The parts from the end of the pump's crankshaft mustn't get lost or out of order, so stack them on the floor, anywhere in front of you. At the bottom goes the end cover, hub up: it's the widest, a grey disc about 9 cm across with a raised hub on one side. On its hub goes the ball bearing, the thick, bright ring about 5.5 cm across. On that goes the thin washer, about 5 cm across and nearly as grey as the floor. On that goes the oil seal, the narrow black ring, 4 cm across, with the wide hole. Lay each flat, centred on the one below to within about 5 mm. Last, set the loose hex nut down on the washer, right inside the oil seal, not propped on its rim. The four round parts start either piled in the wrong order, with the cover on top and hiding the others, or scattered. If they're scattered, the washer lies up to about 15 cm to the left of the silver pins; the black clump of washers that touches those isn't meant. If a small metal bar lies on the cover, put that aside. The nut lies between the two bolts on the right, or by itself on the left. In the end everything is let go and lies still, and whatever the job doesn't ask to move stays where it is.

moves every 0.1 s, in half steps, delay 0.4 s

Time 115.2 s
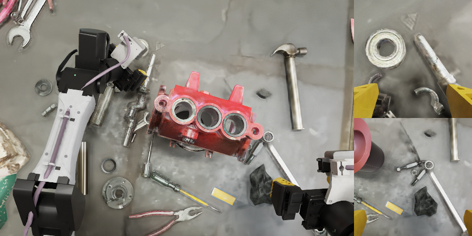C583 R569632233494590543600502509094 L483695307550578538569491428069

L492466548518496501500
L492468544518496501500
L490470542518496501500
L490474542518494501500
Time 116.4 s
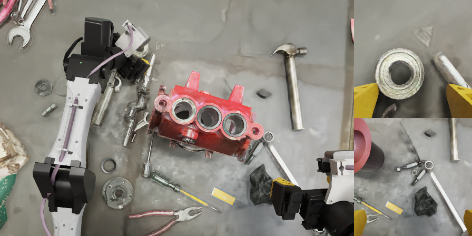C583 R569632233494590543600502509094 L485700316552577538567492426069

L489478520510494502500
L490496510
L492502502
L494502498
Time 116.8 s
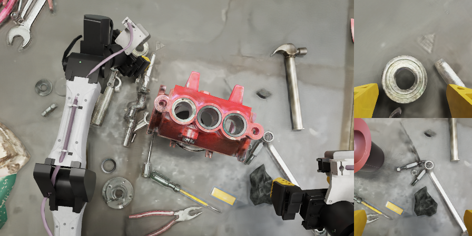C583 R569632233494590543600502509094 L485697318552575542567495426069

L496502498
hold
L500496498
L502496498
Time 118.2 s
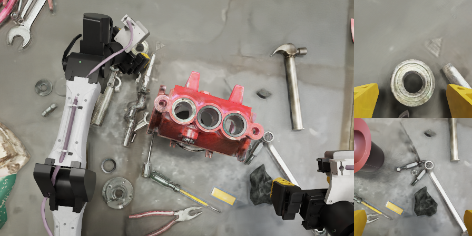C583 R569632233494590543600502509094 L484697320550574545568498427069

L502548502
L502548502
L504544504
L504542506
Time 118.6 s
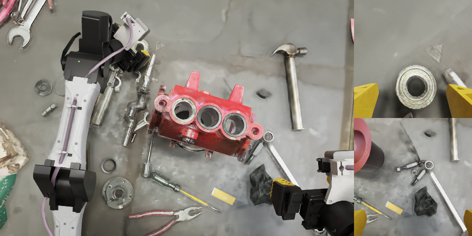C583 R569632233494590543600502509094 L484695321550573546568500427069

L502542504
L502540502
L500538500
L500536500
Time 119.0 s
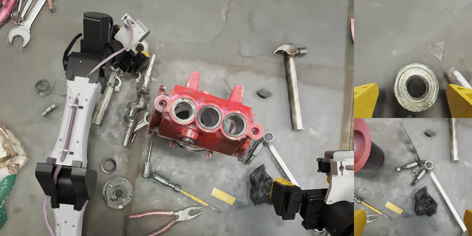C583 R569632233494590543600502509094 L484698321550573546568499427069

L500538498
L500538498
L500534498
L500522500
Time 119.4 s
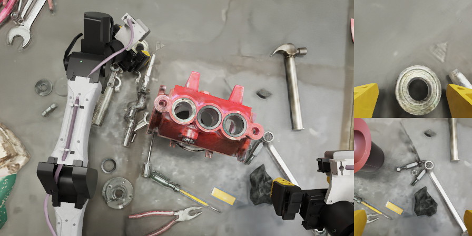C583 R569632233494590543600502509094 L484698322550573547568499427069

L500506502
L500494502
L500492500
L500492500
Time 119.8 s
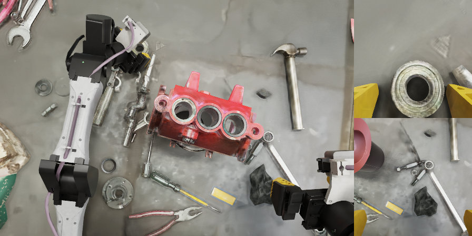C583 R569632233494590543600502509094 L484703322550574545568498427069

L500494500
L500492500
L500494500
hold
hold
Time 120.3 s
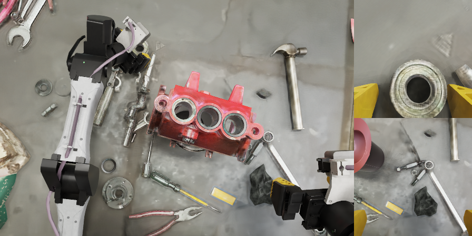C583 R569632233494590543600502509094 L484704322550574545568498427069

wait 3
L500498500500500500471
L500496500500500500471
L500496500500500500486
L500494500500502498488
L500496500500502498489
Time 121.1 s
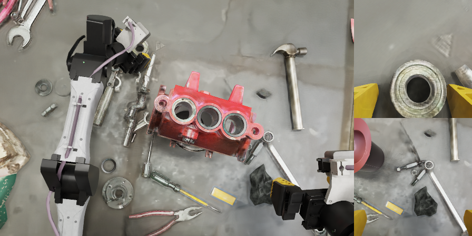C583 R569632233494590543600502509094 L484703322550574545568498427062

L502494502502502498488
L504496504
L504500502
L504502500
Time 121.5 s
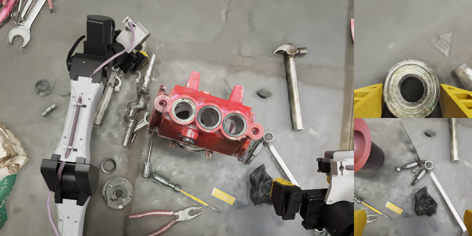C583 R569632233494590543600502509094 L484703321550575544569497427052

L502506496
L502506496
L504504496
L502504496
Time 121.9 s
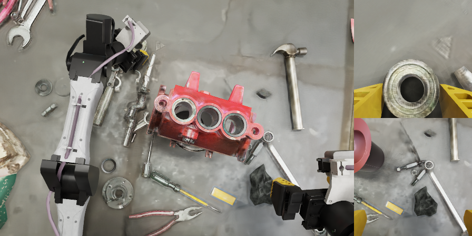C583 R569632233494590543600502509094 L484702322550574545569499427052

L502502498
hold
L500496500
L500496500
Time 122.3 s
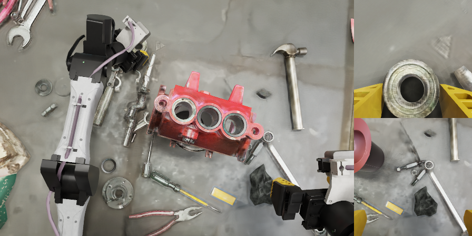C583 R569632233494590543600502509094 L484703322550574545568498427052

L500496500
L500494500
L500494500
L500496502
L500496502
L500496502
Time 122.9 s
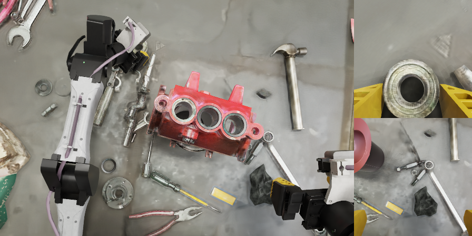C583 R569632233494590543600502509094 L485703322551574544568497427052

L498468500504500500490
L494440498508500498490
L485430471508500498490
L476420451510500498490
L472418449508500500490
L467430442508500500490
L461452436508498500490
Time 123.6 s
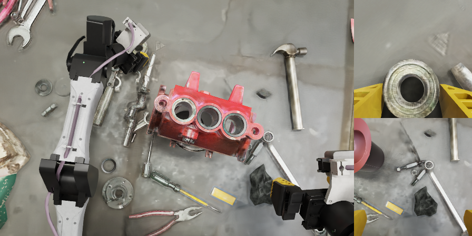C583 R569632233494590543600502509094 L484703320551574544568497427052

L462468420
L471472441
L475470441
L475470433506500500490
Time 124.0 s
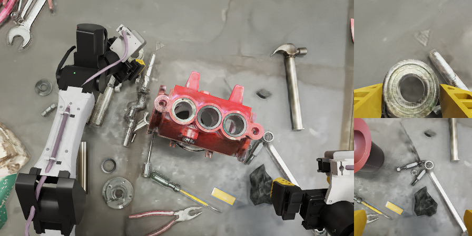C583 R569632233494590543600502509094 L482694311552572546568498427052

L470474417
L475472441506500500490
L475474441506496500490
L475480431506492500490
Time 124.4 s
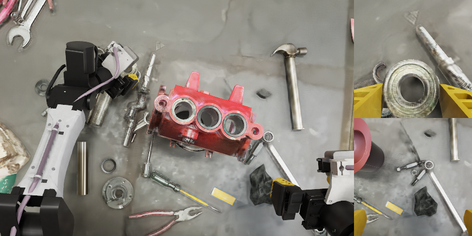C583 R569632233494590543600502509094 L478693300551573545568497427052

L472484415504490500490
L475484437502490500490
L473486439502486500490
L469490431502484502490
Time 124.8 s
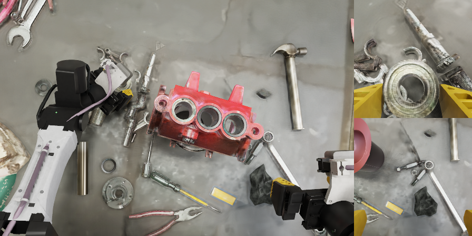C583 R569632233494590543600502509094 L474692289551573546569498428052

L466494414498482502490
L469492441500484502490
L477494441502482502490
L483498429502480502490
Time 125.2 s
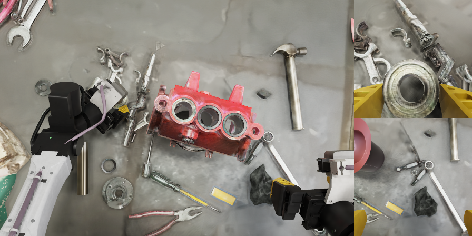C583 R569632233494590543600502509094 L472690277550572548571498429052

L486502411498478504490
L487500435498482504490
L493500438498482504490
L497504428498482502490
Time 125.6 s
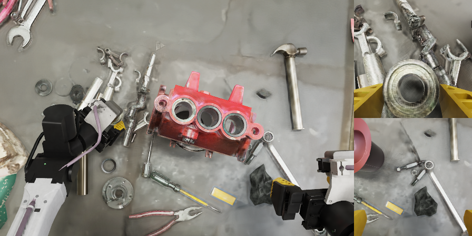C583 R569632233494590543600502509094 L470689266548571551574498433052

L500508412498480502490
L499506438500484502490
L497506438500482504490
L495510428498480504490
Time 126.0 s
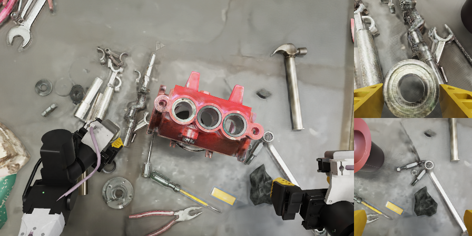C583 R569632233494590543600502509094 L469688254544572553578498438052

L498510412498478504490
L493512436498480504490
L491514438496478504490
L489518427494476504490
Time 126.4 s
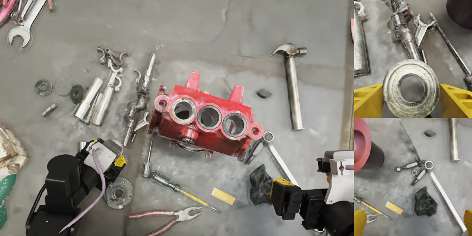C583 R569632233494590543600502509094 L471688243542572556581498442052

L492518414496476504490
L490524421498472504490
L485530435498470504490
L480536447496470506490
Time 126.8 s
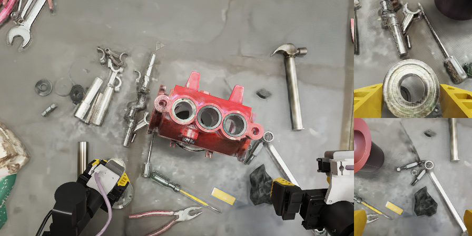C583 R569632233494590543600502509094 L473687231539572557584498446052

L475530471498472506490
L474536489500476506490
L474544495500480506490
L478548493498484506490
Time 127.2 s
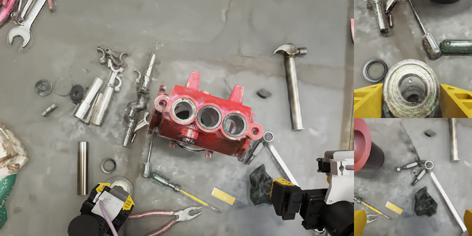C583 R569632233494590543600502509094 L476688217537572558586497449052

L480544493498488506490
L480538495498490506490
L480540495498490508490
L482538495498490508490
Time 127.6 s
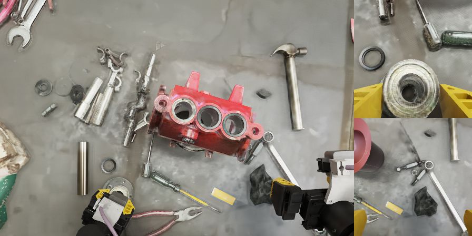C583 R569632233494590543600502509094 L475691214534572560589496455052

L482540495498490508490
L480536495500490506490
L480532495498490506490
L480526495498490508490
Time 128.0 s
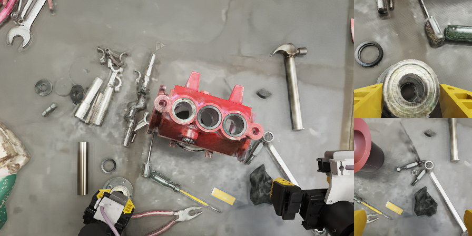C583 R569632233494590543600502509094 L475694214533572561589496455052

L482520497500490506490
L482518497500492506490
L482518497500492506490
L482518497500492506490
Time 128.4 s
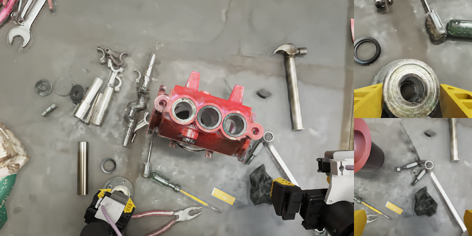C583 R569632233494590543600502509094 L475697213533572560590496456052

L484516497500492506490
L488508499500494504490
L494504500
hold
